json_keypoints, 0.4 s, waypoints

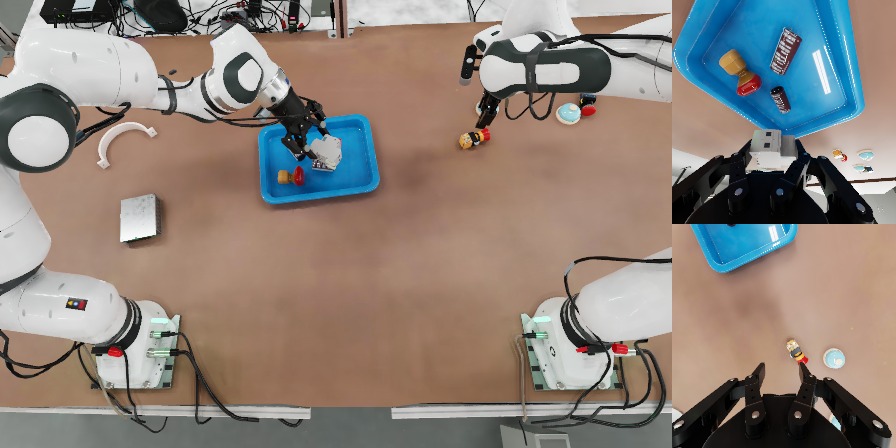R 503 -352 172, 0 3 -100, 97 -25 -1, 59. L 449 64 135, -28 -51 -81, 87 -49 0, 68. Camera -144 -28 1029, 38 5 -92, 0 -100 -6
{"right": {"points": [502.8, -355.7, 292.4, 464.7, -342.2, 172.8, 540.9, -362.2, 172.2]}, "left": {"points": [483.5, 125.0, 232.2, 488.0, 42.5, 134.6, 410.7, 85.4, 134.8]}}

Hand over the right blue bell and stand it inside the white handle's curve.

{"right": {"points": [523.7, -427.0, 289.2, 491.5, -407.8, 169.9, 560.1, -424.7, 169.6]}, "left": {"points": [462.5, 180.4, 239.5, 432.8, 110.1, 143.8, 396.8, 141.7, 143.8]}}
